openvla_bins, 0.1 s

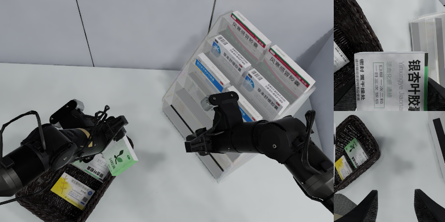R 71 62 680, -52 9 85, 83 -16 53, 40. L -136 63 728, 27 1 96, 80 -56 -22, 66. Camera 897, 4 -50 -86

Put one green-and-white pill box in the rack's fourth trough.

126 128 124 124 124 132 104 134 125 127 132 134 130 157
